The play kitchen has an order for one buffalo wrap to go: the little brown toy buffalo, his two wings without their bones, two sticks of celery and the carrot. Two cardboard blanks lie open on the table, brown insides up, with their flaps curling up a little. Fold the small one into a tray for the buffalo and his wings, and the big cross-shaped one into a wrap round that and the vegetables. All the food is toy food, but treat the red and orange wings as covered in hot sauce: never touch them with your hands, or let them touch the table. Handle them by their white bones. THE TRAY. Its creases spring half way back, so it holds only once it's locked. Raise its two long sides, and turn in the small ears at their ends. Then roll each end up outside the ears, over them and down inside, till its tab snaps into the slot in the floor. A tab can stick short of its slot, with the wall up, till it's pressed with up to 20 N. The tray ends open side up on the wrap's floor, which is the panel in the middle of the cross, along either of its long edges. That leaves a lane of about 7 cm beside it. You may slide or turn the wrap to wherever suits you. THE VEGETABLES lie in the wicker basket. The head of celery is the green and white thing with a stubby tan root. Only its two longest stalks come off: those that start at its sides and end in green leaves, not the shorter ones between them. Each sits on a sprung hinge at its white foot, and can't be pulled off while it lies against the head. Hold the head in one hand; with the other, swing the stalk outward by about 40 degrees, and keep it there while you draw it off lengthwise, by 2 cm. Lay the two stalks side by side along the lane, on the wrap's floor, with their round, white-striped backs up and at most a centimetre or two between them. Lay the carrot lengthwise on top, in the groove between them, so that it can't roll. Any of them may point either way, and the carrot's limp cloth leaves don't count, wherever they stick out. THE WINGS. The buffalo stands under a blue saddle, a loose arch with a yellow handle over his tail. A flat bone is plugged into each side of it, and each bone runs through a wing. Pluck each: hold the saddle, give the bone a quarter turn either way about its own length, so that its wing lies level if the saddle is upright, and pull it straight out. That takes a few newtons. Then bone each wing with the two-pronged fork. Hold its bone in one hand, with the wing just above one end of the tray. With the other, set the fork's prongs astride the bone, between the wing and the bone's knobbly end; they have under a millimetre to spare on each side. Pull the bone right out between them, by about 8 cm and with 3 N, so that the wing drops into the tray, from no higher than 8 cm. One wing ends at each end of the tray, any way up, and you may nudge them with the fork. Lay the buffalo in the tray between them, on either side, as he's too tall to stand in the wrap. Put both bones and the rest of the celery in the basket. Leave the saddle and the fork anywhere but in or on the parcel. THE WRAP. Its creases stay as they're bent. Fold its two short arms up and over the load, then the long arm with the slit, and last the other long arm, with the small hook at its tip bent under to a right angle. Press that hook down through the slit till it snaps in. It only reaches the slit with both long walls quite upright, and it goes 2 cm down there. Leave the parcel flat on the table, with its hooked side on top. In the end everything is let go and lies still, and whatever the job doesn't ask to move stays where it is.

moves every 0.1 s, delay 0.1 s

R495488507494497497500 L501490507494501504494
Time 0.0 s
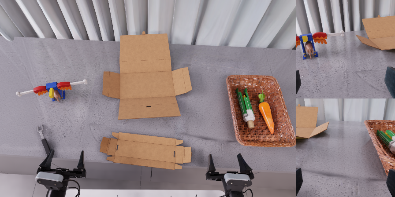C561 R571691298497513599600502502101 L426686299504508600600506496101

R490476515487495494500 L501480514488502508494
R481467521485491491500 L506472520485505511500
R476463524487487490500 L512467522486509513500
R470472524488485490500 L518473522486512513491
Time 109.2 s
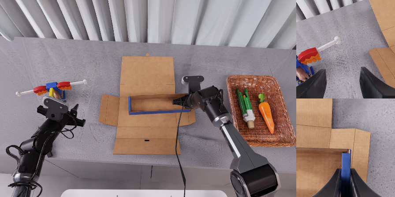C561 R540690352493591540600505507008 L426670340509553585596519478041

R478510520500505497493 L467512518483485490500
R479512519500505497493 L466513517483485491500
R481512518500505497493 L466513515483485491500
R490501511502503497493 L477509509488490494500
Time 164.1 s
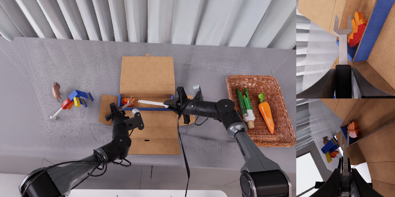C561 R517680343417544535526584453011 L469694345484550585529585455018

L497502498
L497502498
L497502498
L497502498
L497502497
L497502498
L497502498
L498501498
L498501498
L498501498
L497501498
L497501498
L497501499
L498501499
L498501498
R500485501 L500481498
R501469502 L501461499499500500490
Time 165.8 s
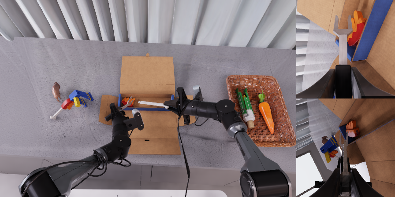C561 R517680343417545534526584452011 L469694345484551585528585455018

R516472503504504498490 L490464495498498495490
R531482504509507496490 L479478490496495491490
R543494506512509494490 L471493487495492488490
R532500505509507494490 L479501490495495491490
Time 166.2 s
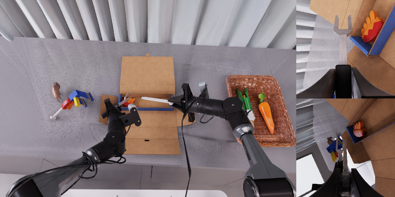C561 R522673343419544539525586455011 L465684344484553583535582454018

R533502506509508493490 L481503491496496490490
R538502507510509492490 L481502490496495488490
R545502509512510491490 L478502489496495486490
R548502509512511490490 L478501489497494485490
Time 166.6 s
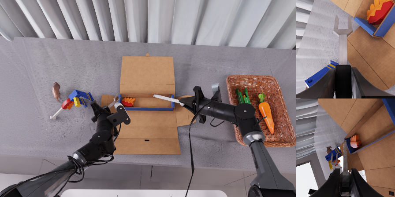C561 R533672343425545548528588462011 L456683340482558579547576455018

R549502509512511489490 L479501490497494484490
R548502508512511489490 L482501491498494484490
R548503508511511488490 L483501492499494484490
R549504508510512487490 L484500493500494484490
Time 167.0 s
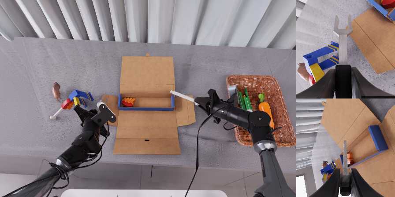C561 R547672344434545561533590470011 L445683336481563575563567461018

R549503508510512488490 L485499494501495485490
R550504507509511487490 L487497495502495485490
R550505507508511486490 L488496496504495484490
R550504507508511486490 L489495498504494484490
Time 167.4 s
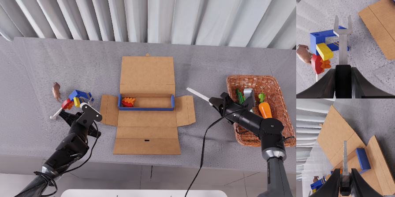C561 R562672344447545572542588476011 L435681332480565573576557470018

R551505507507511486490 L490494499505494484490
R552505506506511485490 L490494500506494485490
R553505505506511485490 L490493501507495485490
R539505505504508489490 L498495504506498488490
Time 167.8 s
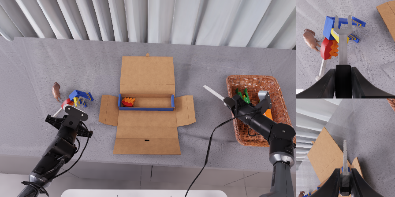C561 R576672345460545580551583479011 L426680329479565573586547482018

R540505504503507488490 L499497505505498488490
R543505505503508487490 L497498505505497488490
R551505505504509485490 L492498505506495487490
R542505506503508488490 L497498507506497489490
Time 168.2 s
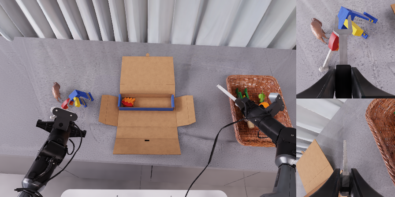C561 R588673344470545584560577480011 L420679327478566572592539492018

R543504506502507488490 L497500508506496489490
R546503507502507487490 L495503508506495488490
R553502507502508485490 L491505507506493487490
R543503506501507488490 L496503509506496489490
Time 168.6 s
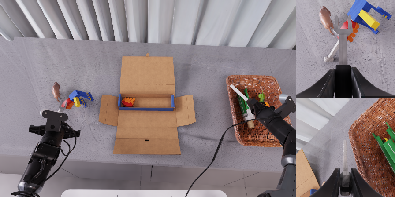C561 R599673344480546587568570479011 L414681324475567570595532503018

R544503505501507487490 L496504510506496489490
R547503504501507486490 L493506510506494489490
R554502504501507483490 L490508510506492488490
R544502504500506487490 L495505512506495490490
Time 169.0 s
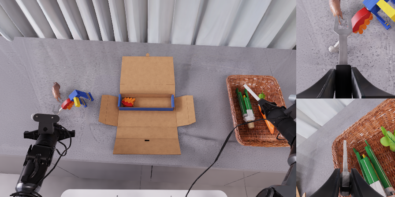C561 R611674344490546588576561477011 L408685322473570566596524514018

R528513503500504492490 L490509511506491488490
R515525502500503496490 L483515509506487485490
R510534502500503497490 L476520508506483483490
R508539502499503498490 L473521508506482483490
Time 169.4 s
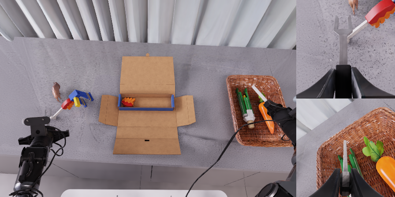C561 R618678345495546589580555476011 L401689319470573561595515528018

R507535502 L472520508507482484490
R506529502 L472519508508481485490
R504519502 L481511511508487489490
R502518501500500500490 L491510513507494494490
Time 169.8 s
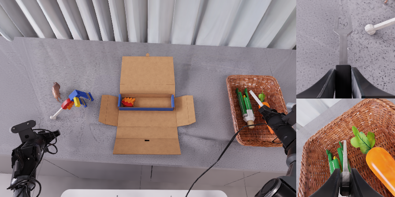C561 R619688345498546589580554474011 L392697315468579552587502549018

R501521501 L498511513506498497490
R500518501 L500514513506500498490
R500511501 L500516512505500499490
R500505501 L499509514506500500490
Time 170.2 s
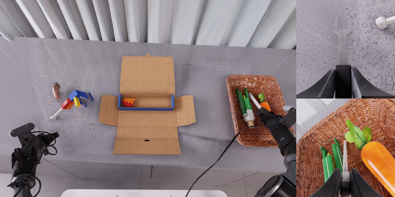C561 R619692345498545589580554474011 L391703314469581550585501552018

R500504501 L499508514506500500490
R500504500 L499507514506501499490
R499504500 L501509514506501499490
R499504501 L501505514506501499490
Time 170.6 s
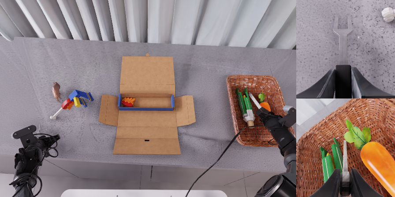C561 R619692345499545589580553474011 L390706313468581548585503552018

R499504501 L501504514506500499490
R499504500 L500505514506500499490
R499504501 L500506514506500499490
R499504501 L501507514506501499490
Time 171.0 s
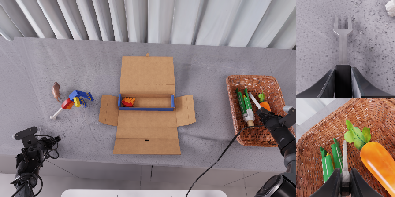C561 R619692345499545589580553474011 L390709312467582547585505552018

R499504501 L502505514506501498490
R499504500 L502503515507501498490
R499504500 L502502514506501498490
R499504500 L502502513506500498490
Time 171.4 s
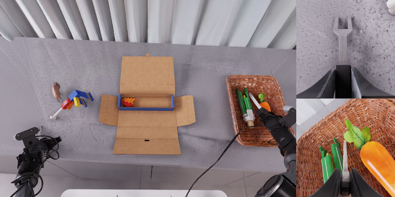C561 R619692345499545589580554474011 L390710312467581548586505551018

R499503500 L502502513506500498490
R499503500 L502502513506500498490
R499503500 L502501513506500497490
R499503500 L502501513505500497490
